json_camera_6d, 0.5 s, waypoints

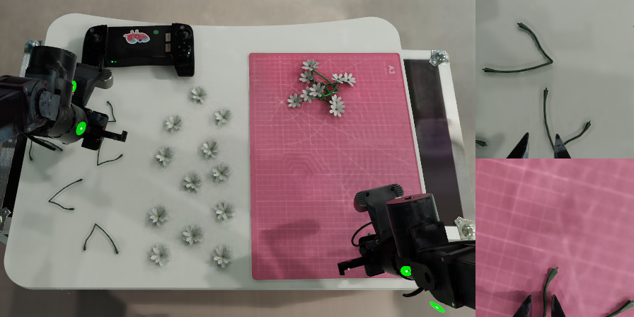R 222 148 850, -12 6 99, 97 -21 13, 13. L -252 -43 886, 9 11 99, 95 27 -11, 17. Camera 845, 1 -42 -91
{"right": {"position": [0.222, 0.148, 0.850], "rotation": [-0.220, -0.975, 0.030, 0.967, -0.214, 0.135], "gripper": 0.013}, "left": {"position": [-0.252, -0.043, 0.886], "rotation": [0.285, -0.955, 0.081, 0.955, 0.275, -0.115], "gripper": 0.017}}

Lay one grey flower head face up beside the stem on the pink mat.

{"right": {"position": [0.173, 0.131, 0.817], "rotation": [-0.296, -0.955, 0.030, 0.943, -0.287, 0.169], "gripper": 0.042}, "left": {"position": [-0.252, -0.043, 0.886], "rotation": [0.284, -0.955, 0.080, 0.955, 0.274, -0.114], "gripper": 0.018}}
